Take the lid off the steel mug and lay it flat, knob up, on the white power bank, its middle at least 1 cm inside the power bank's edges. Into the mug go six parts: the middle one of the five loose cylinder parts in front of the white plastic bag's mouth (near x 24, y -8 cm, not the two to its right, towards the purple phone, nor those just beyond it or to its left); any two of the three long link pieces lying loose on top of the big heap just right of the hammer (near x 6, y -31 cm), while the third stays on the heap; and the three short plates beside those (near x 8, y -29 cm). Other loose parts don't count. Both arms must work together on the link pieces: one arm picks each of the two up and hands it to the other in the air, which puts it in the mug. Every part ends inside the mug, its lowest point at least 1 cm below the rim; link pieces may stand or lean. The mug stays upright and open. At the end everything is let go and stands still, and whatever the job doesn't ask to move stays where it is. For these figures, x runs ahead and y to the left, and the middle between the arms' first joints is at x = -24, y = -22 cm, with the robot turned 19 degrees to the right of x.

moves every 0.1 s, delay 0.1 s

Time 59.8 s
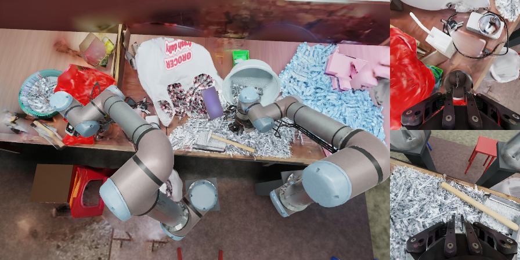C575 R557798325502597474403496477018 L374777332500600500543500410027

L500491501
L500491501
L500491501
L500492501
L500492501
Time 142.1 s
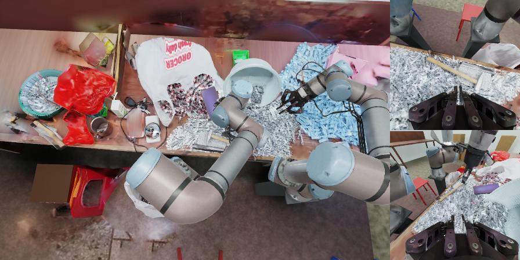C575 R600763343442576472457500590020 L539777327495598480401493490006

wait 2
L498500503500499500500
L492498510500495500500
L483496521501489500500
L471493535502482501500
L455490549503474501500
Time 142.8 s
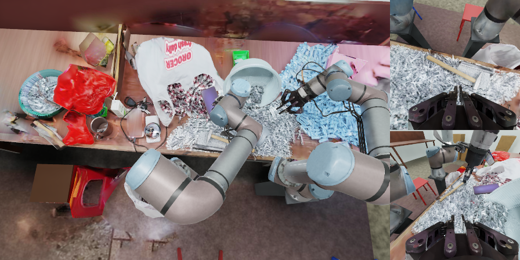C575 R600763343442576472457500590020 L536776330496598480402493484006

L438487560504467501500
L418485569504460502500
L396483573505454502500
L414487557504463502500
L397487554504460502500
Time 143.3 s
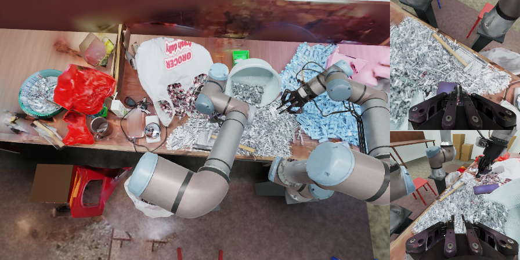C575 R600763343442576472457500590020 L515772349501599484415493448006

L378486549504456502500
L399489537503465502500
L377488533504460503500
L357488524504455503500
L382491516503464503500
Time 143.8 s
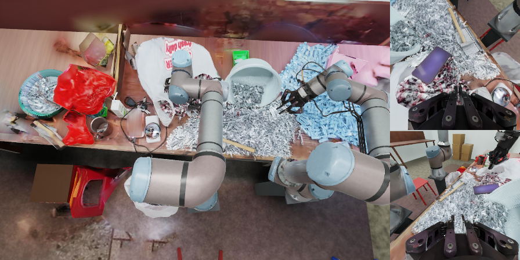C575 R600763343442576472457500590020 L482768362504599489442494419006

L361490506504459503500
L396493501503470502500
L375493490503464503500
L357493477503460503500
L382494478502467503500
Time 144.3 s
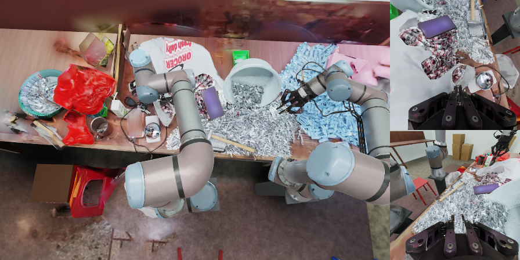C575 R600763343442576472457500590020 L444766363505600494478496403006

L368494464502464503500
L404496471502473503500
L393496458502470503500
L387496447502468503500
L409497456501474503500
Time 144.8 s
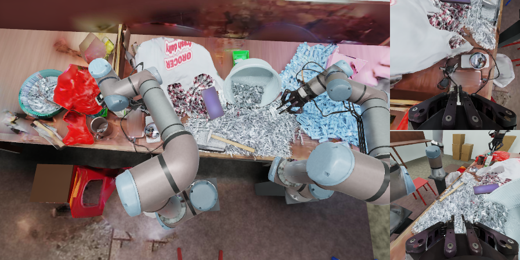C575 R600763343442576472457500590020 L412764354503600498508497400006

L407497449501474503500
L415498447501475502500
L423498448501477502500
L439499456501482502500
L459500470501488501500
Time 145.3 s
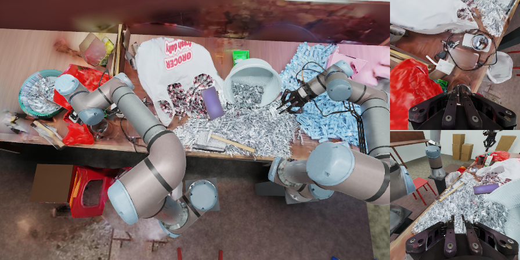C575 R600763343442576472457500590020 L382763337501600500537499407006

L476500482500493501500
L487500491500496500500
L493501497
L497501499
hold
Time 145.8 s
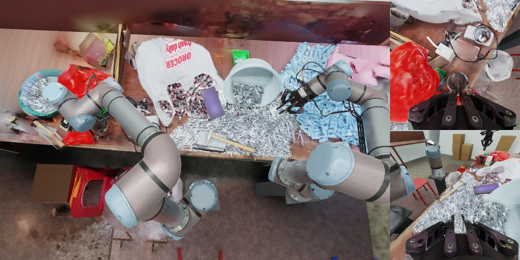C575 R600763343442576472457500590020 L377763333500600500543500410006

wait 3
L499507501
L499513501
L500518501
L500522500
L500524500
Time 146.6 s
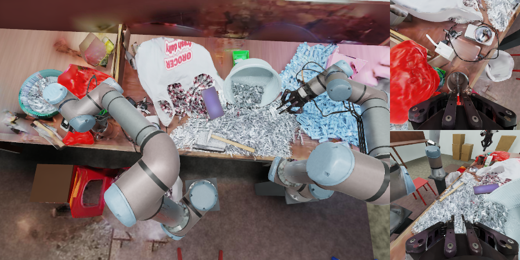C575 R600763343442576472457500590020 L376766333500600500543500410006

L500524500
L500525500
L501525500
L501525500
L501525500
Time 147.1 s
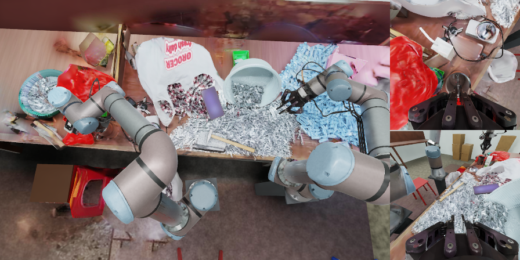C575 R600763343442576472457500590020 L376772333500600500543500410006

L501526500
L501525500
L500525500
L500525500
L500525500
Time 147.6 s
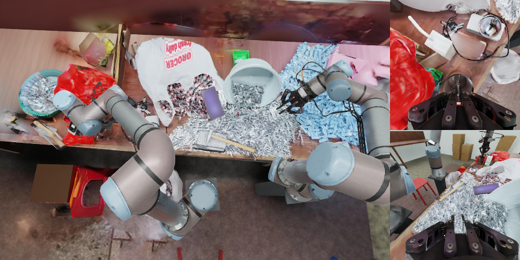C575 R600763343442576472457500590020 L376780333500600500543500410006

L501526500
L501526500
L501525500
L501521500
L500517500
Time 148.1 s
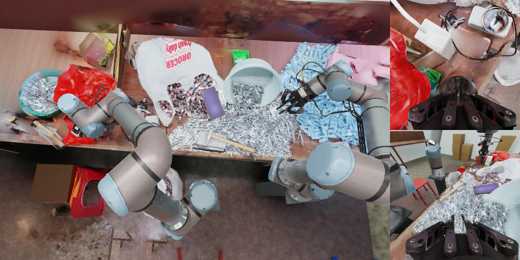C575 R600763343442576472457500590020 L376788333500600500543500410006

L500512500500500500508
L500507500500500500508
L501504500500500500508
L501502500500500500508
hold
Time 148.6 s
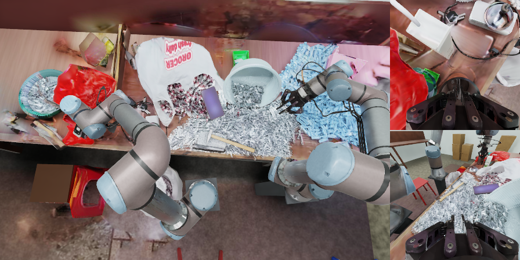C575 R600763343442576472457500590020 L376790333500600500543500410014

hold
hold
hold
hold
hold
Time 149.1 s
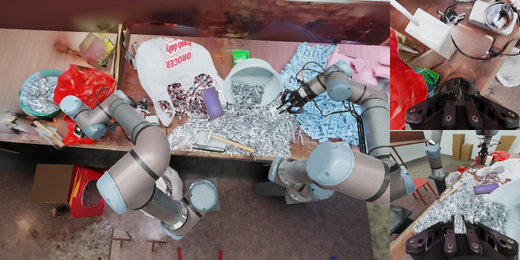C575 R600763343442576472457500590020 L376791333500600500543499410014

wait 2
L500481500
L500462500
L500443500
L499430500
L490421496501500501540
L480416491501500501540
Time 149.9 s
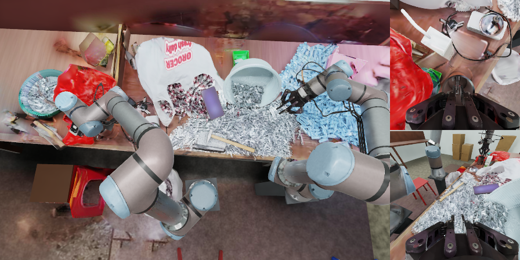C575 R600763343442576472457500590020 L376778333501600499543499410014

L481434491501500501540
L485453492500500500540
L491472495500500500540
L495484497500500500540
L497491498500500500533
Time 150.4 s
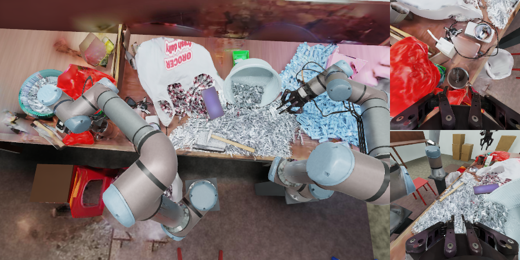C575 R600763343442576472457500590020 L372763331500600500543500410054

L498495499500500500533
L498496499500500500522
L499497499500500500507
L499498499
L499498499
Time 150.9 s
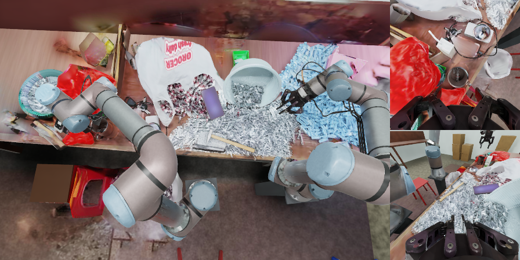C575 R600763343442576472457500590020 L372761331500600500543499410087

L499498499
L499498499
L499498499
L499498499
hold
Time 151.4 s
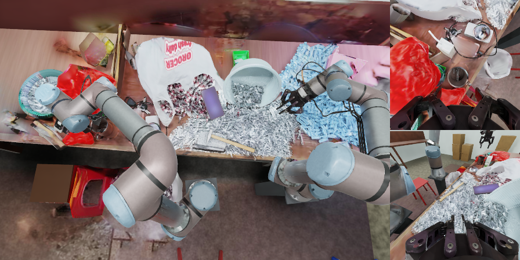C575 R600763343442576472457500590020 L372761331501600500543499410087

hold
hold
hold
hold
hold
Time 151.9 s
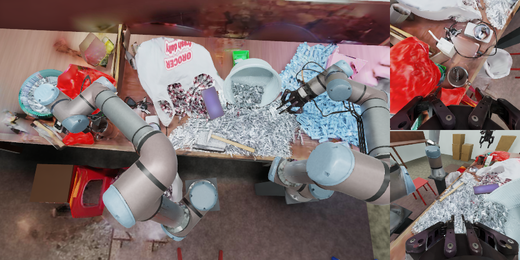C575 R600763343442576472457500590020 L372761331500600500543499410087

hold
hold
hold
hold
hold
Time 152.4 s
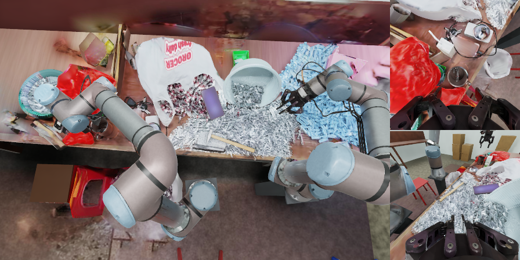C575 R600763343442576472457500590020 L372761331500600500543500410087

done
